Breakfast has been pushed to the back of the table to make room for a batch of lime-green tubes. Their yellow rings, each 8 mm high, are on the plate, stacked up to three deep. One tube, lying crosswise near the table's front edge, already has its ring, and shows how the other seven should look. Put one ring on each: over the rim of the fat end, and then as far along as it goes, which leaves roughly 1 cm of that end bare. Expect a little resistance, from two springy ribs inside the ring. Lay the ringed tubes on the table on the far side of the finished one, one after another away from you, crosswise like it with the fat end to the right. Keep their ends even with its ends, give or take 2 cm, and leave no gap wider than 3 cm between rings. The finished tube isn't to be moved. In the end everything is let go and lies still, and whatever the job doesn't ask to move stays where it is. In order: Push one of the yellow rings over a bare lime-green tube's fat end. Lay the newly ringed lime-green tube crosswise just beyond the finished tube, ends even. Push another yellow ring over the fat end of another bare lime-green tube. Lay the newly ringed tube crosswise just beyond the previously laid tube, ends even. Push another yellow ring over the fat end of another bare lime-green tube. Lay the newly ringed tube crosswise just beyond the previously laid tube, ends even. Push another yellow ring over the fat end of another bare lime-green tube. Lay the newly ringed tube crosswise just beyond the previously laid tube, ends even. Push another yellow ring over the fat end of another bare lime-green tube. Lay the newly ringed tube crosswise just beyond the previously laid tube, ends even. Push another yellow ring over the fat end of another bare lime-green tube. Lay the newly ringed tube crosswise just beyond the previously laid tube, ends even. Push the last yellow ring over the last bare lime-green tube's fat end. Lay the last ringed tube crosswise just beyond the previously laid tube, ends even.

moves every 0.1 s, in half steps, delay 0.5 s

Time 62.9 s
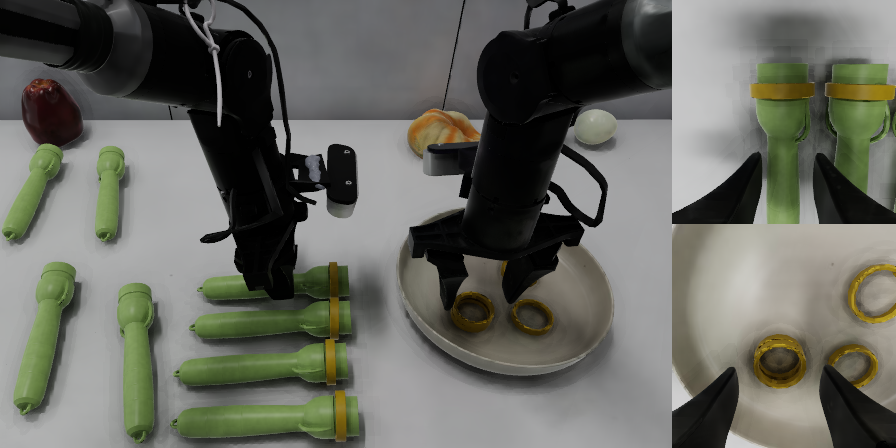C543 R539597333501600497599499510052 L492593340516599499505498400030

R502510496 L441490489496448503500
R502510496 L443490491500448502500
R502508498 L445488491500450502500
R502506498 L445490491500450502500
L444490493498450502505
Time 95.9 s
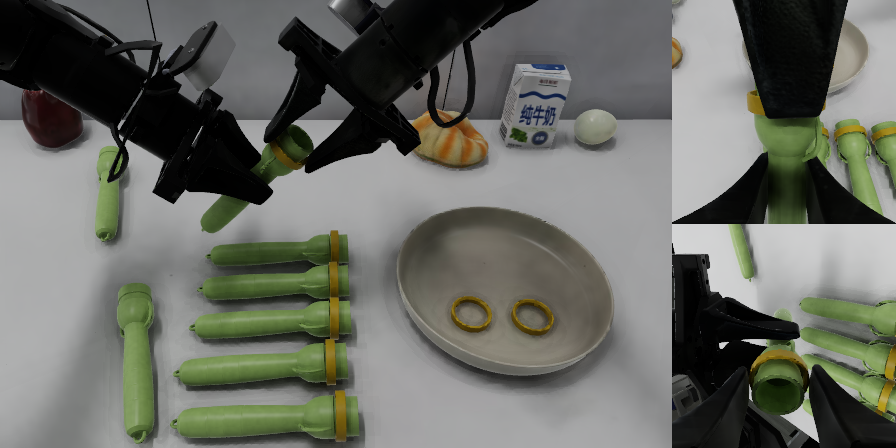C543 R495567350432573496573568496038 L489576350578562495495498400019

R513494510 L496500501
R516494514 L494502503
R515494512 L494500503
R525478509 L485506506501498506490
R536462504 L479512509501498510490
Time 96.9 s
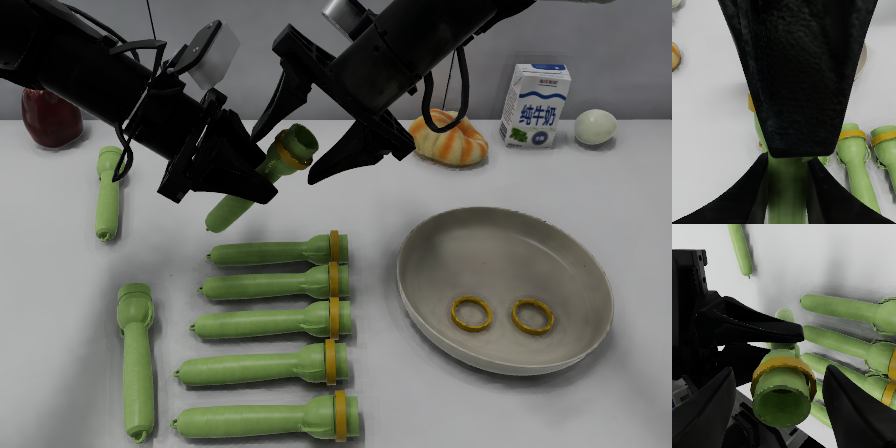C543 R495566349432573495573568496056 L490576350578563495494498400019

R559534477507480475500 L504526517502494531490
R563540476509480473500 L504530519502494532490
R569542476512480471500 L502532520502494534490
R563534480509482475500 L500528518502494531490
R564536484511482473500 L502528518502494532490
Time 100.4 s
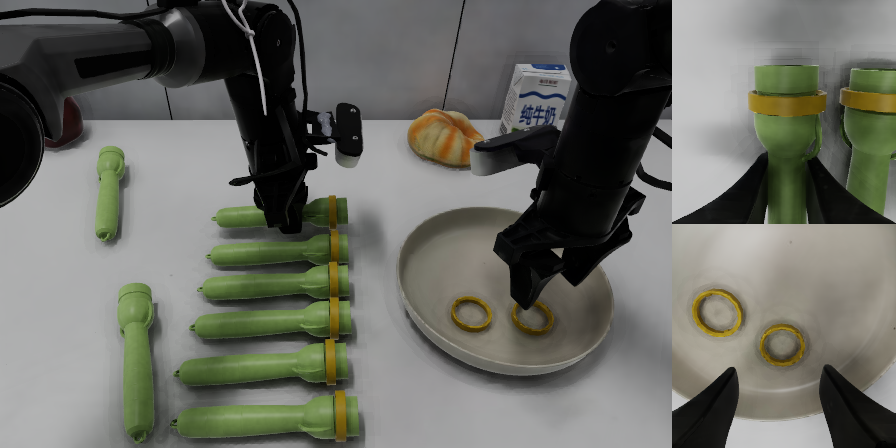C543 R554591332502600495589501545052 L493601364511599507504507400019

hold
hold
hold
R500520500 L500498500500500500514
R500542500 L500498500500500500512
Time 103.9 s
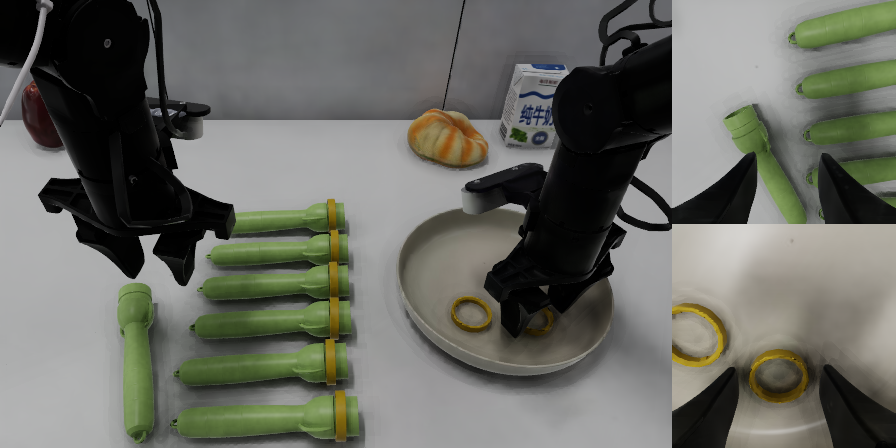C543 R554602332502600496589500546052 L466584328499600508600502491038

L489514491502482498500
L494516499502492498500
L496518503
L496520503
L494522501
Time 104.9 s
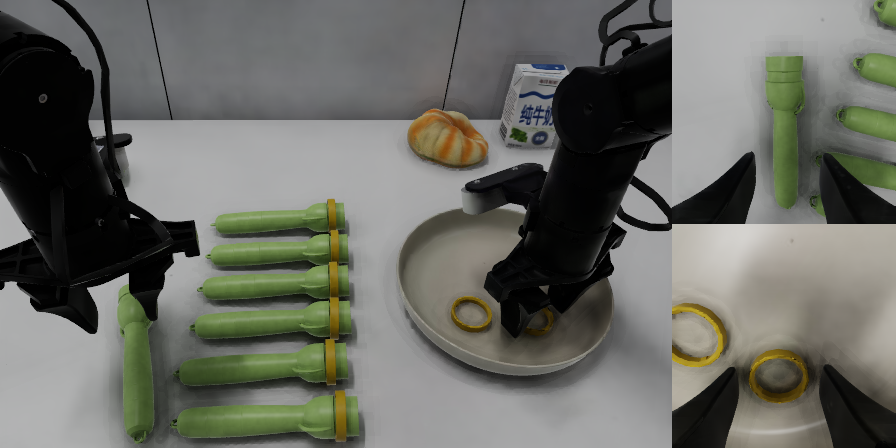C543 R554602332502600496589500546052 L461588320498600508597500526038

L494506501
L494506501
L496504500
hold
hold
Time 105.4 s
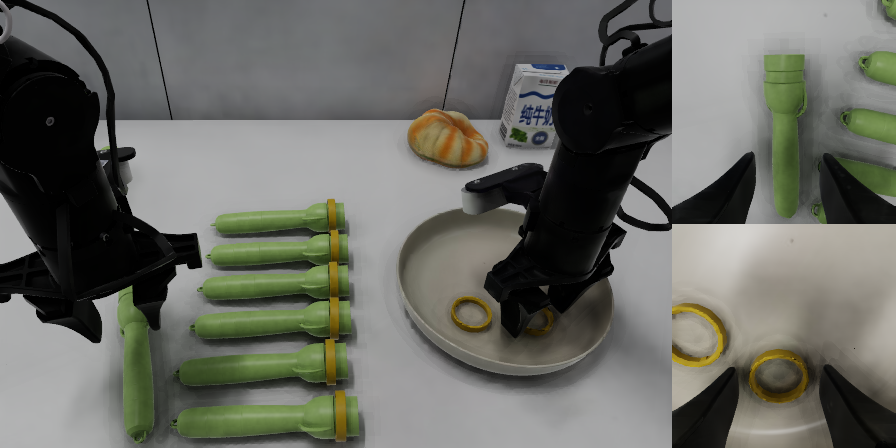C543 R554602332502600496589500546052 L460590320498600508597500526038

hold
R500500500500500500472 L500524504500498500500
R500500500500500500472 L499548508
R500500500500500500486 L499556508
R500500500500500500487 L501554506
R500500500500500500487 L501540504
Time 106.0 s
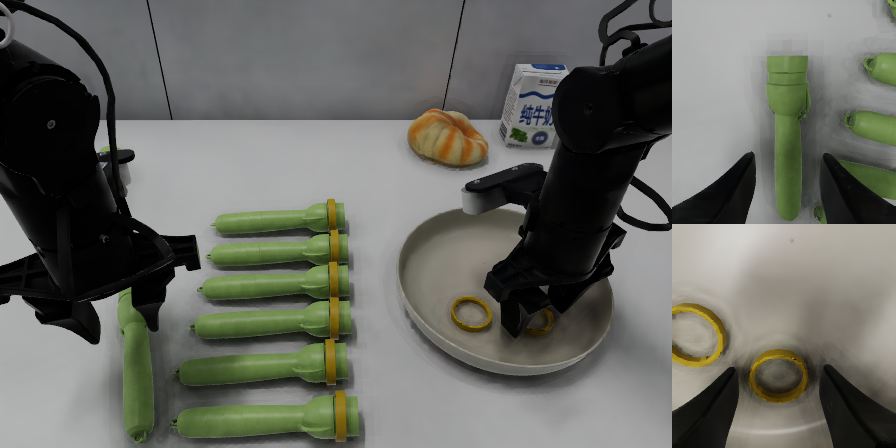C543 R554602332502600496589500546052 L460591320498600508596500526038

L502530502
L502516502
L502508502
L502502502500498500468
L500500500500498500468
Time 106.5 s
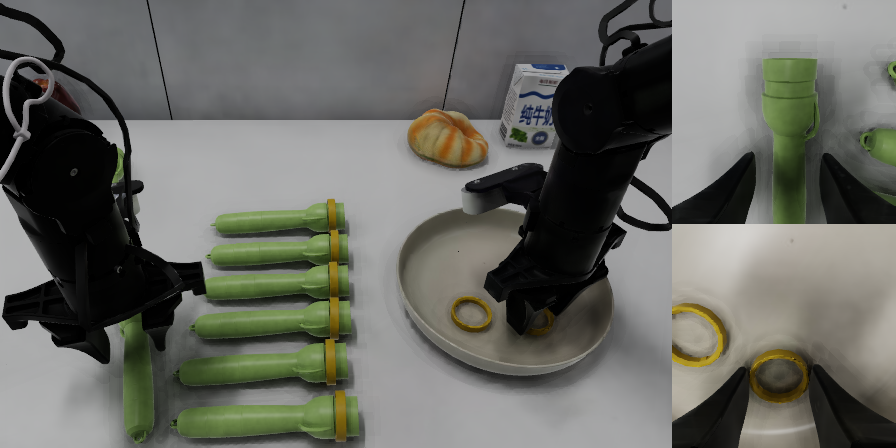C543 R554602332502600496589500546038 L460601321497600507596501527038

L500500500500500500483
L500500500500500500487
L500500500500500500487
L500500500500500500487
R500486500 L500474500
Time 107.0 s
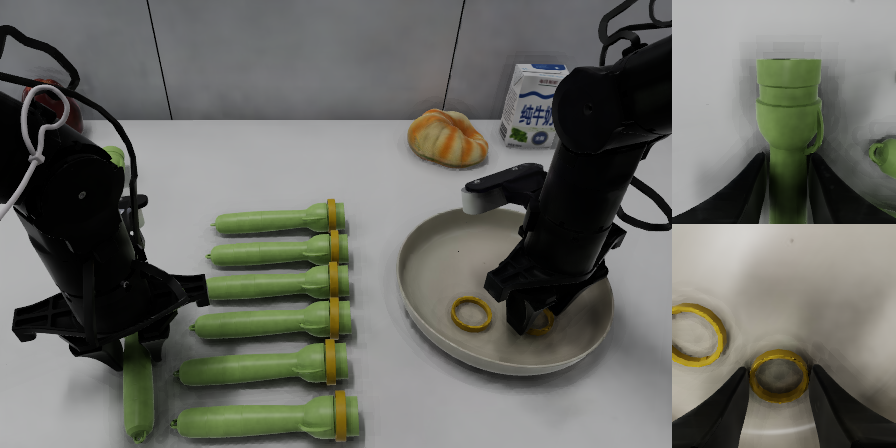C543 R554602332502600496589500546038 L460603321497600507596501528021

R500474500 L500448500
R500452500 L505416507504508499490
R500430502 L513394512507516495490
R493412507501502506490 L522416519511530489490
R485406508499504510490 L528448520514538486490
R471420508496506518490 L530472522516544486490
R461438509493508525490 L533478526518544484490
R454454510492510529490 L533478526520546482490
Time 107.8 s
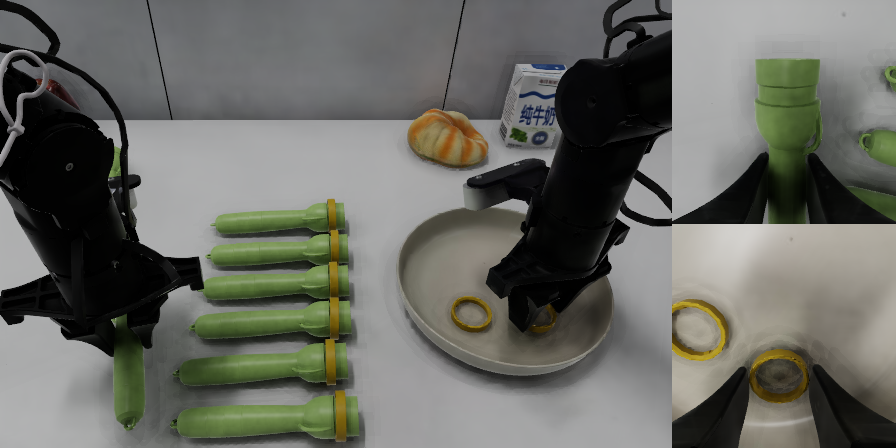C543 R554598332502600496589500546038 L459593322497599510597500525020

R450460510492510531490 L533478526520546482490
R450466510492510531490 L533478528520546482490
R450470510492510531490 L533478528520546482490
R450470512492510531490 L533478528520544482490
R450470512492510531490 L533478528520544482490
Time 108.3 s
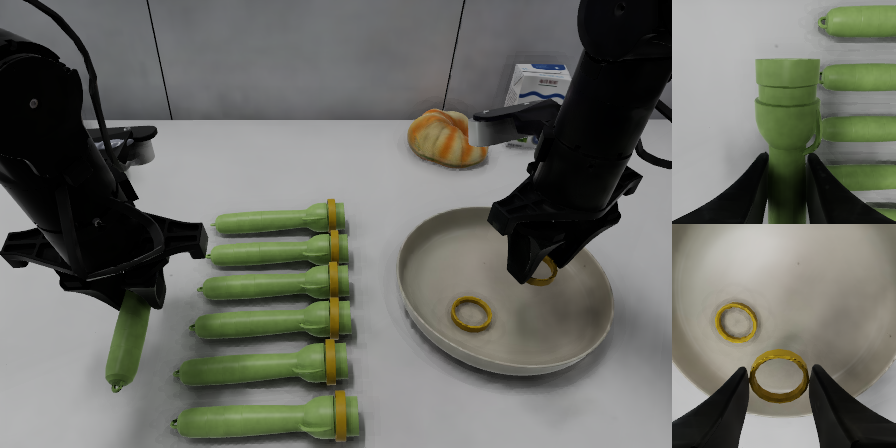C543 R548584336490599494591511541038 L465587327512598518599490493020

R448468512490510533490 L533478526520544482490
R448468512490508533490 L533480528520546482490
R448468512492508533490 L533480530522546483490
R448466512492508533490 L534478532522546483490
R450466514492508531490 L534476532522546483490
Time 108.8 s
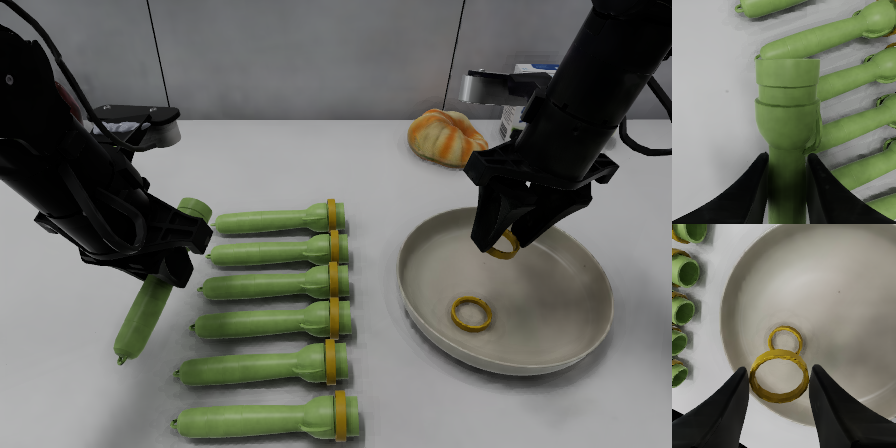C543 R539580338470595492590531531038 L470585332529593523590481461020

R450464514492508531490 L535476528520546482490
R450464514494508533490 L537478525518546482490
R448464514494510533490 L537476525518546482490
R448462514494510533490 L537476525518546482490
R450462514494508533490 L535476525519548480490
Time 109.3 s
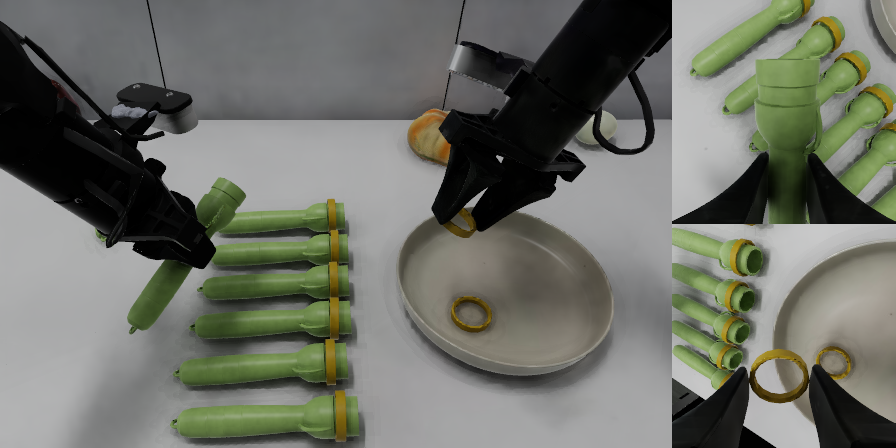C543 R531576341453588490585548523038 L475583337544587524573480435020

R450462516494508533490 L536474523519548480490
R449462518496508534490 L536474521519548480490
R450460516496510534490 L538472521519548480490
R450458516496510534490 L538472521519548480490
R451460518496510534490 L534472518519544480490
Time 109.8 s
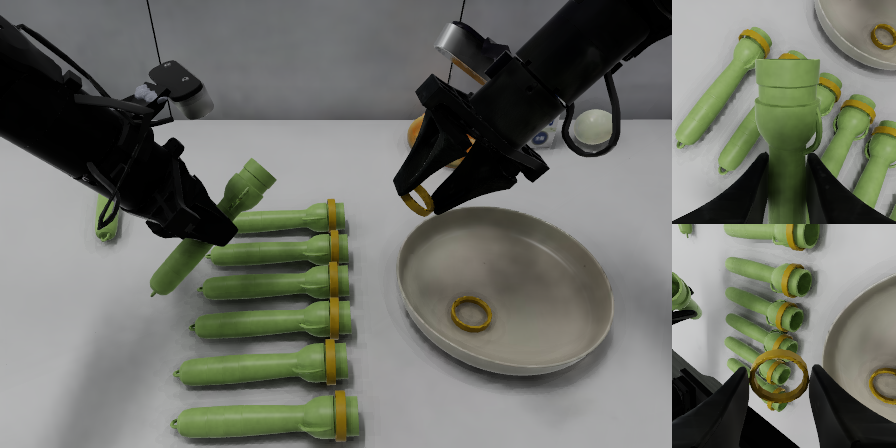C543 R521572344435575490574566512038 L481581343560578516544484412020

R455464519498508530490 L530474516516540482490
R464468516499506524490 L525476511512532485490
R468470512502504520490 L521476507510524487490
R470470510502504518490 L518478504507520489490
R472472511502504518490 L516480504505518491490
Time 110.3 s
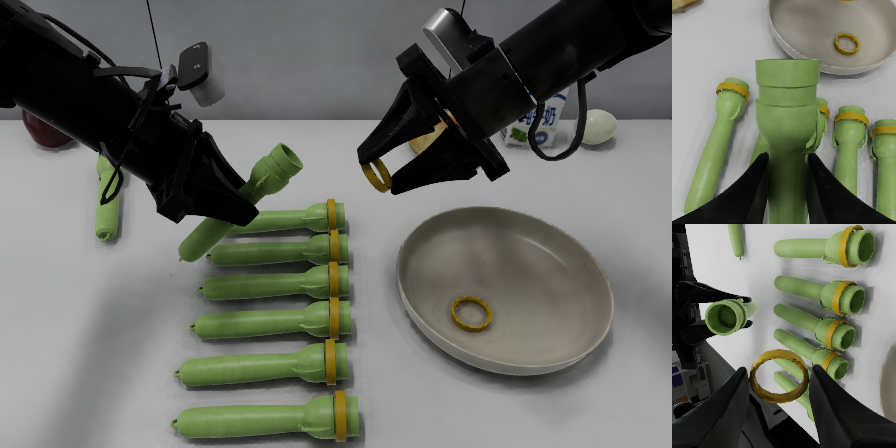C543 R513568346422562492562579502038 L486579347570571505516491402020

R473474509502504516490 L514482504505516491490
R479478507502502512490 L512484501505512493490
R479480505502502512490 L508486499503508494490
R479480505502502512490 L506484497503504494490
R479480505502500512490 L506484497503504494490
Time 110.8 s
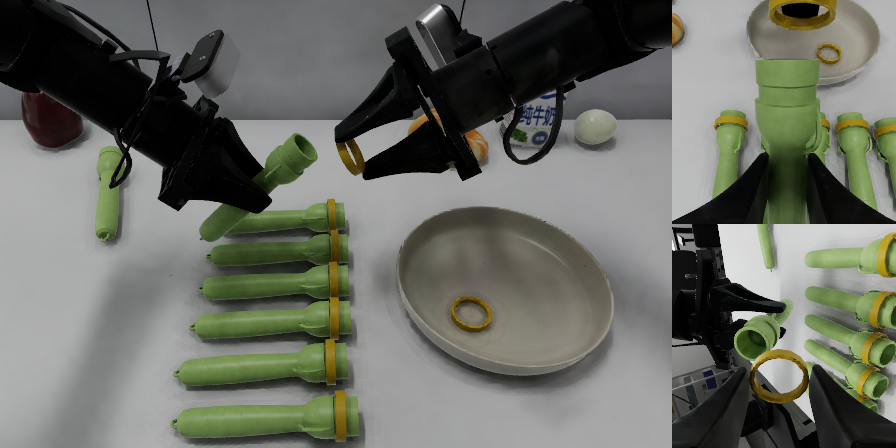C543 R508565348415552495552585497038 L489578350574567497500496400020

R484482502503500510490 L506486497501504494490
R488484501503498506490 L506486497500504496490
R490482501505498507490 L506486499
R492484501503498506490 L504488500
R492484501503498504490 L504492500
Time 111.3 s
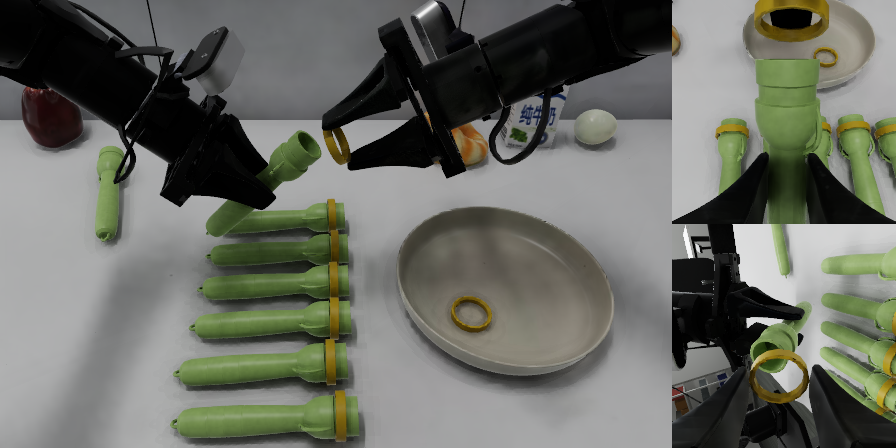C543 R505564350412547497547588495038 L490578350575566496497497400020

R492486501 L502494500
R494490499 L502496500
R498492500 L502496500
R500496498
hold
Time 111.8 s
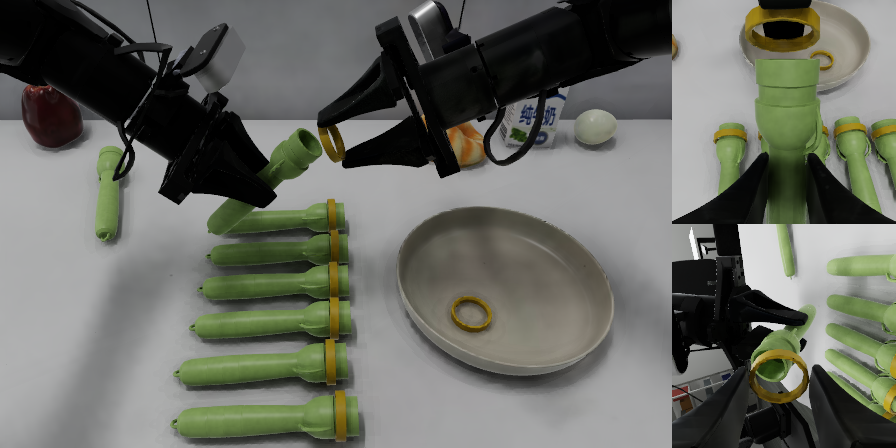C543 R504563350411546497546589495038 L490577350576565494495497400020

hold
hold
hold
hold
hold
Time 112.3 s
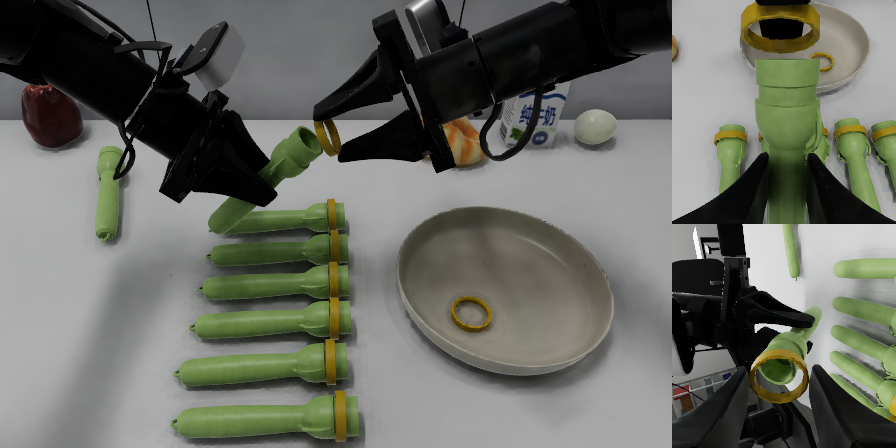C543 R504562350411545497545589496038 L490577350576565495495497400020

hold
R496504500502498502490
R494510497501496504490
R490514499
R486516498
R482512498
R478506499
R480504502
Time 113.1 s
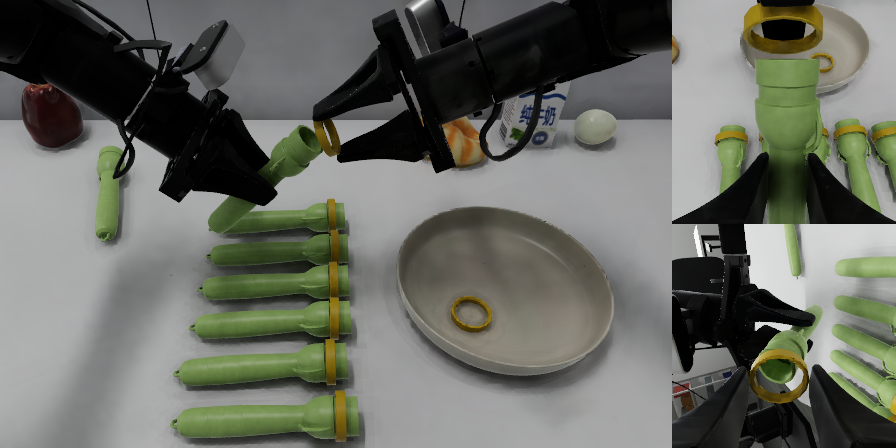C543 R503563350410544496544590498038 L490576350576565495495498400020

R481504504
R482506502498502486490
R484508502497502471490
R486508500497502461490
R490510499497502455490
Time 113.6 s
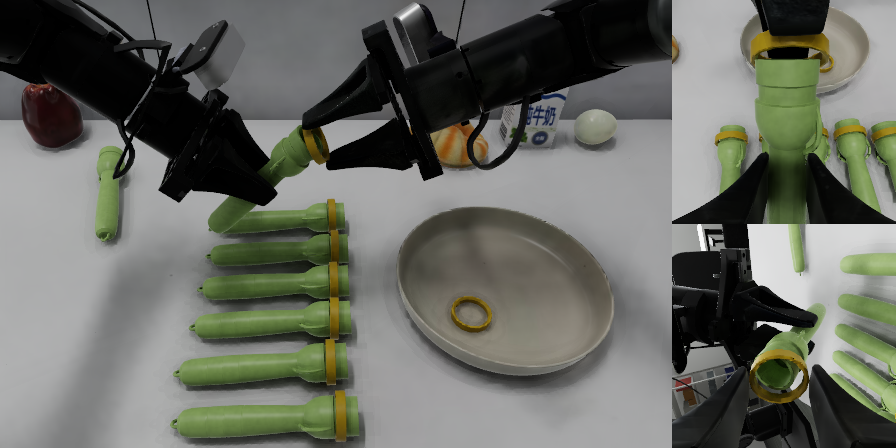C543 R500564349410543495543590499038 L490576350576565495495498400020

R490514497500502454490 L504502497
R488516497500502454490 L504502497
R488518497500504468490 L504502499
R488520497498502482490
R492518497499502492490
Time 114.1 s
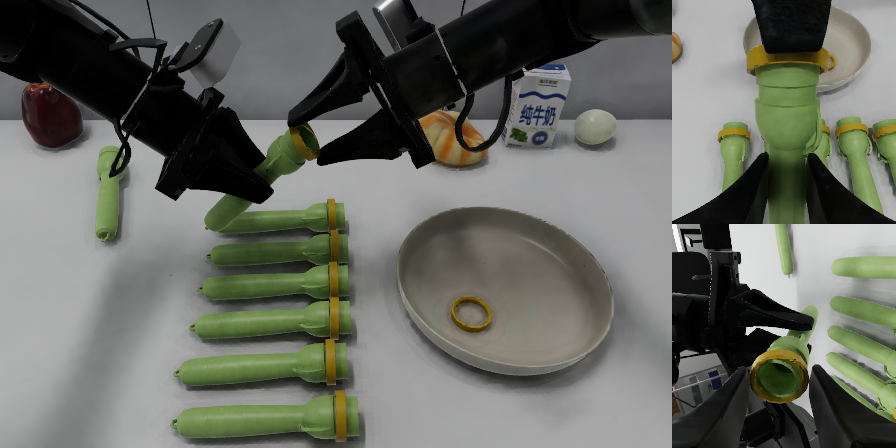C543 R498564350418557494557582497038 L489576350576565495496498400020

R492512499
R494506499
R494506499
R494506499
R494506499
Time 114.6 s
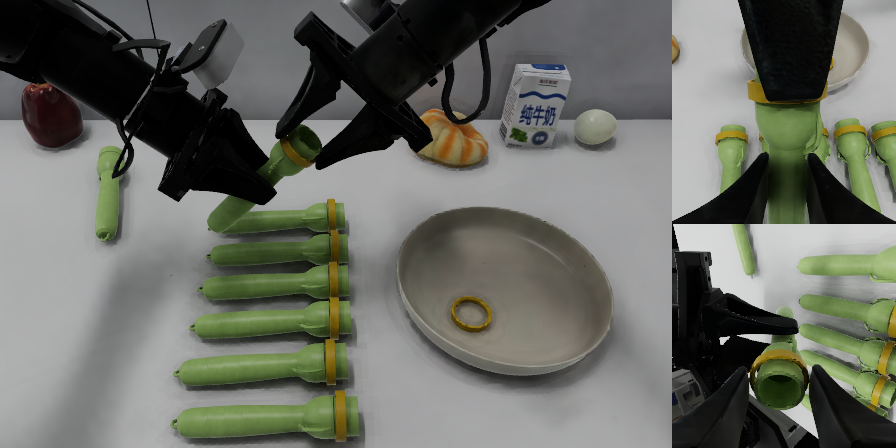C543 R497566350431572494572569498038 L490576350576565495495498400020

R494506499
R494504497
R496504498
R496502498
hold
hold
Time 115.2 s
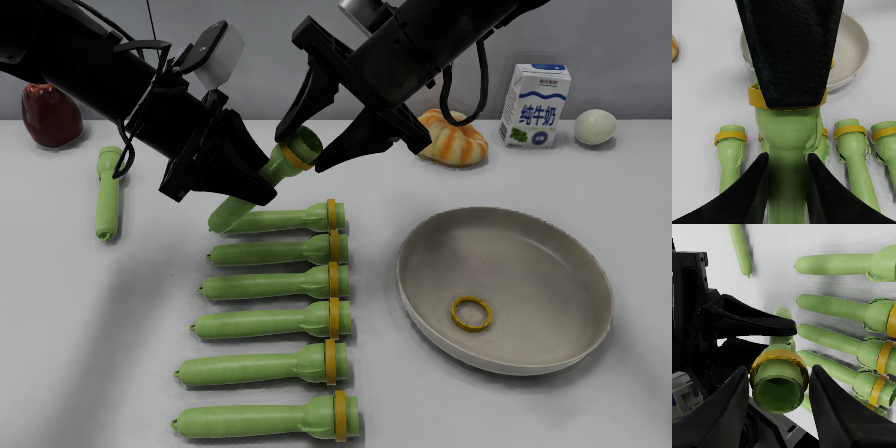C543 R497566350431572494573569497038 L490576350576565495495497400020

R498502498498500500520
R498502498500500500520
R500502500500500500513
R509498507 L500502496
R511498509 L500502496
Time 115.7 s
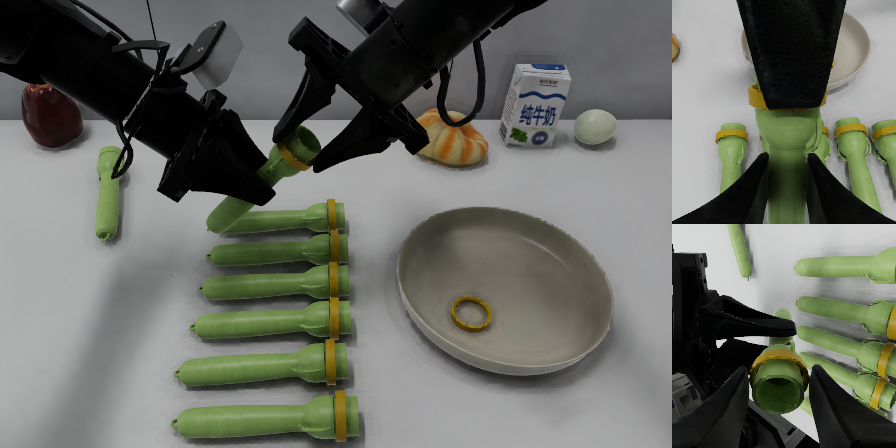C543 R497566350432573495573568497038 L490576350576565495495497400020

R509498507 L500502496
R507498507
R518486504 L490508503501498504490
R528472501 L481514510503498510490
R549458496500500498500 L485516524505494521490
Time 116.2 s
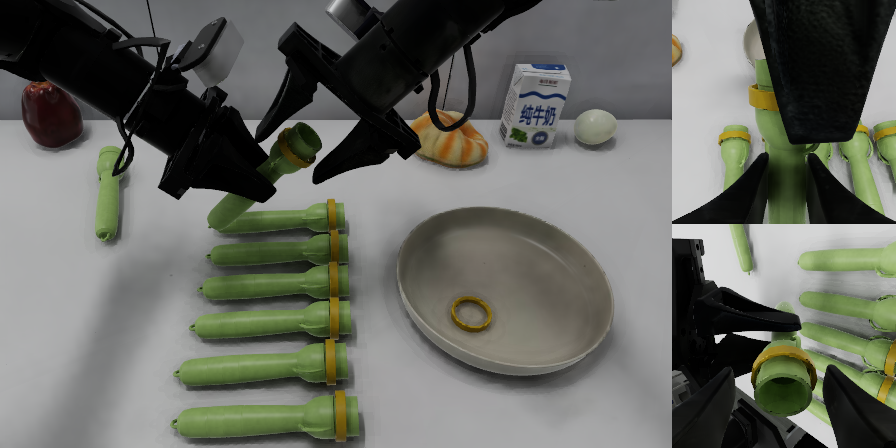C543 R495567348432573494573568498056 L490576350576565495495498400020

R566448490501498492500 L487520537510492531490
R556458487501496492500 L494516535509492527490
R555496481500496480500 L497520538508492531490
R556530473502494470500 L499524542509490537490
R562552467503494462500 L500526550513488544490
R564560468503494458500 L499524554514488546490
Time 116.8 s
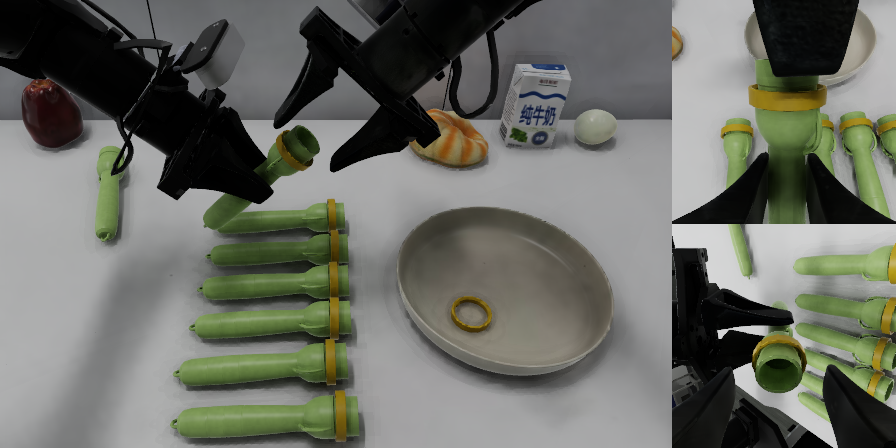C543 R502562350432573495573568497056 L489577353571571498497501400020

R564560470505494458500 L497524556514486546490
R562558471505494458500 L495524558515486544490
R560556475507494459496 L495524556515486544490
R559556477509496459500 L495522554514488546490
R559556477509496459500 L494524552514488546490
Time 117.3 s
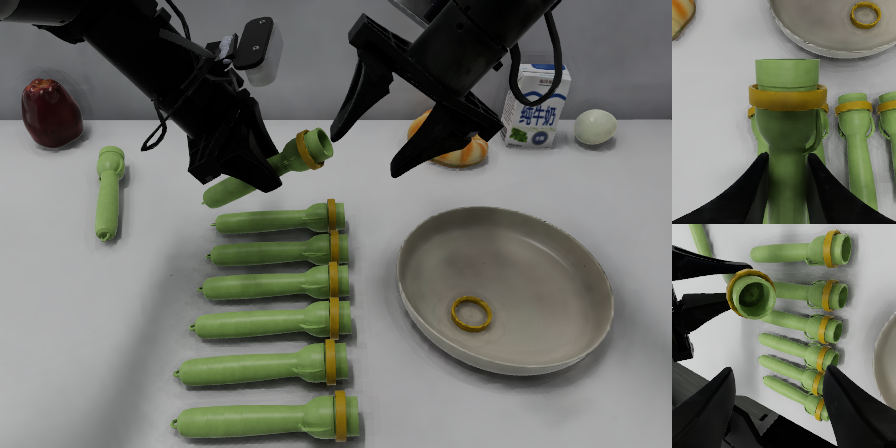C543 R516568344450586492586550501056 L491581361549587507500508400020

R561556477509494459500 L494522552517486544490
R553546482508494465500 L491540537512488534490
R542534487507496473500 L489552525507492523490
R529524492507498479500 L488556517502494516490
R523516493506498483500 L488548517502496512490
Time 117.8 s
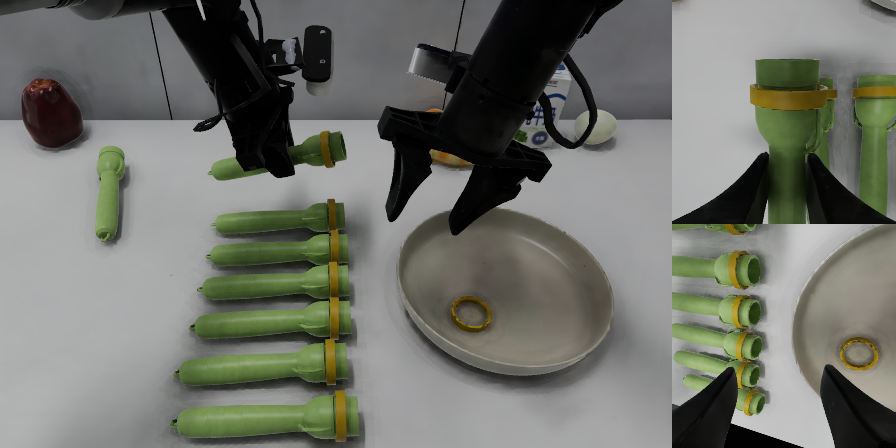C543 R527580338474596492596526505053 L492585371523596518502518402020

R517510496505498489500 L490532515503496508490
R512508498505498491500 L493522511503498506490
R510506497505498493500 L495518509505498505490
R508506497505498493500 L495516509506498503490
R508504497505498493500 L495518509
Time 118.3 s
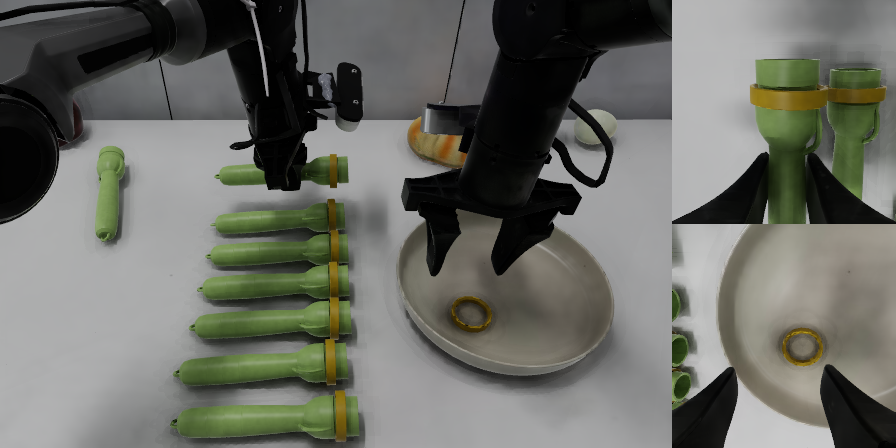C543 R536588335493600493599507509053 L492595375507598521503521402020

R506504499505498493500 L495516509
R508504499505498493500 L495516511
R506502499505498495500 L495514511
R504502499 L495508511
L495506509
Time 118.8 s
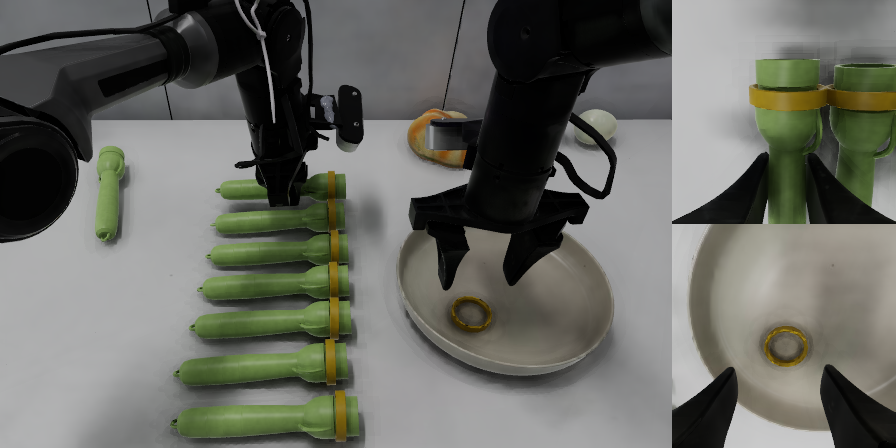C543 R539590333499600494600502510053 L492600375505598521504520402020

L493506509
R500496502 L493506509
R500496502 L493504509
R500496502 L493504509
L495502507
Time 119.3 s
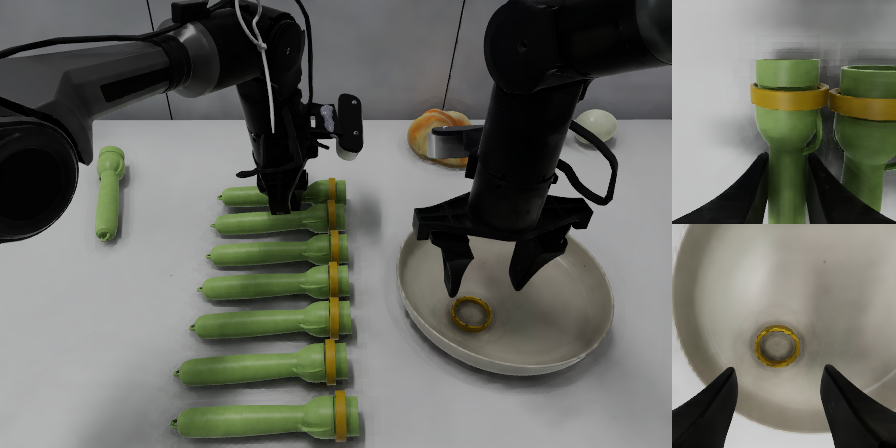C543 R540591333501600494599499510053 L492602375506598521504521402020

L495502505
L498502504
hold
hold
hold
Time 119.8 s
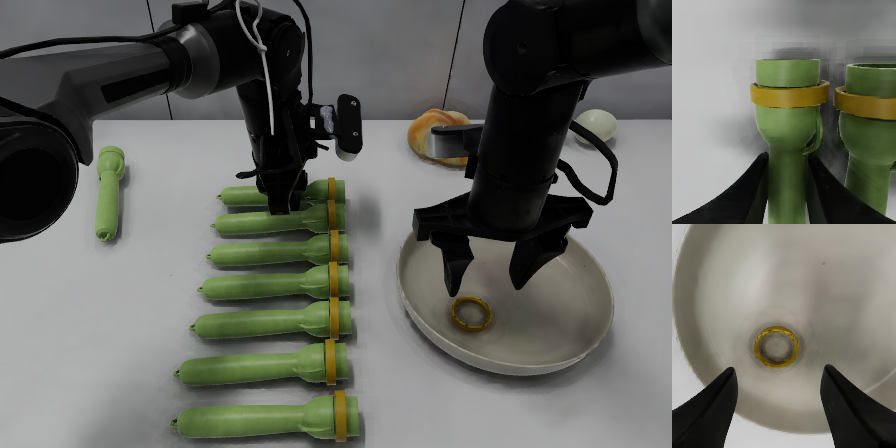C543 R540591333502600496599499511053 L491602376505597523504523403020

hold
R498520500 L498500500500500500514
R496542498 L498500500500500500511
R496550498 L497478494500500500506
R498552498 L496454485
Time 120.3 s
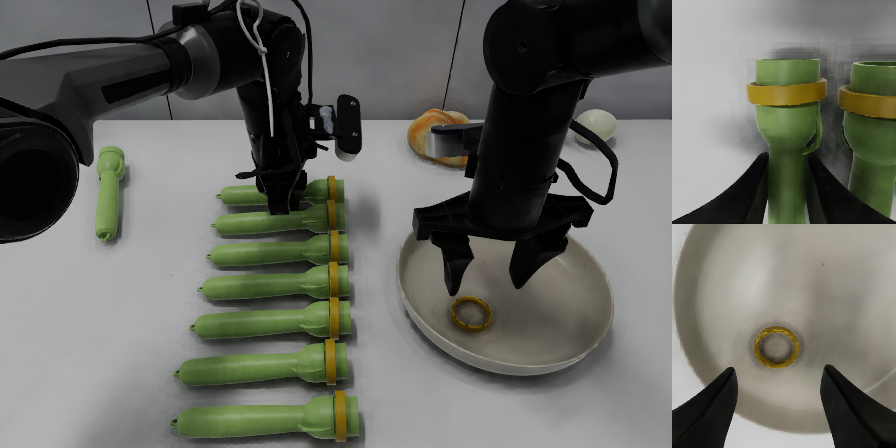C543 R540591333502600496599498511053 L491602376505597523504523403020

R498546498 L488428482500494498500
R500540498 L482406480500488498500
R500534498 L480414479498486498500
R500524498 L467442486497474496500
R500516498 L455468492497462494500
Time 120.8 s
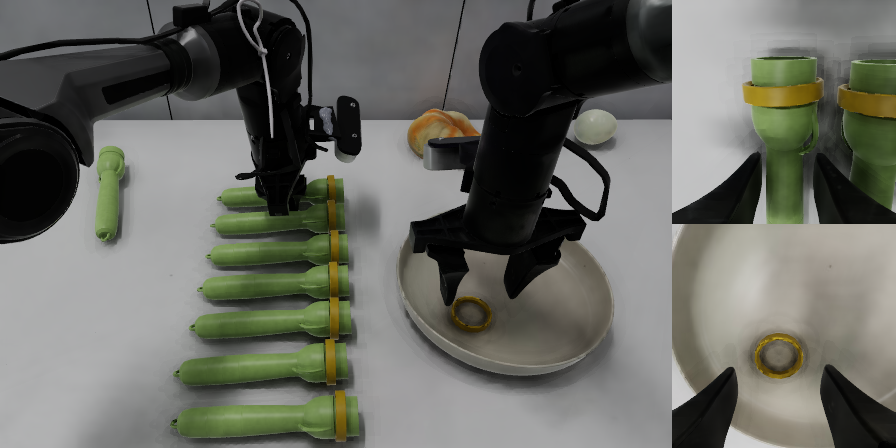C543 R540596333501600497599499511053 L491602375504597523504522403030

R502512496 L446484497497454492500
R502510496 L443486503499452490500
R502510496 L447484508501452490500
R502510498 L449480508501452488500
R500506498 L449480506501450488500
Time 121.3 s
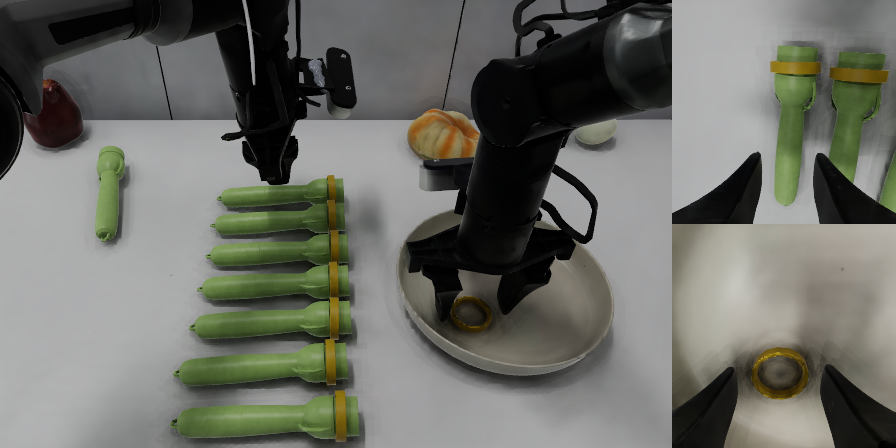C543 R539600333501600497599499511053 L487588373503597523517522404030

L449480506501450488500
L449482508501450488505
L451482508501452490505
L449482506501452490500
L449482506501452490500
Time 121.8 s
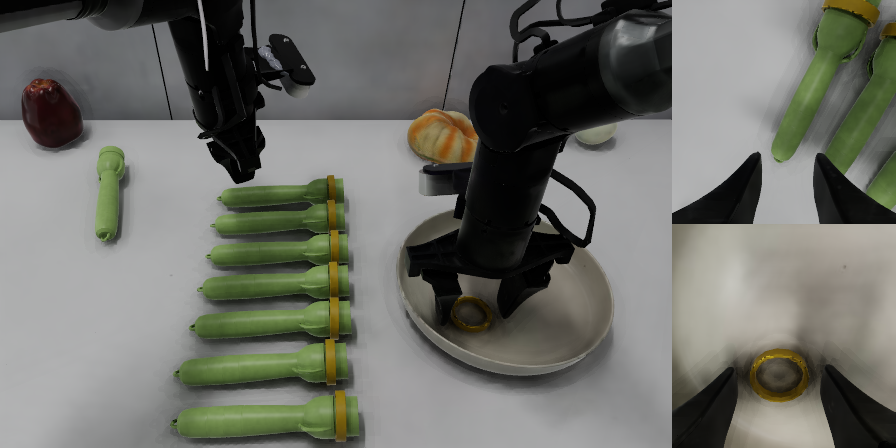C543 R539602333502600496599498511053 L475588373500598522549519415030

L447482504501452490500
L449482506501452490500
L449482506501452490500
L449482504501452490500
L447482502501450490500
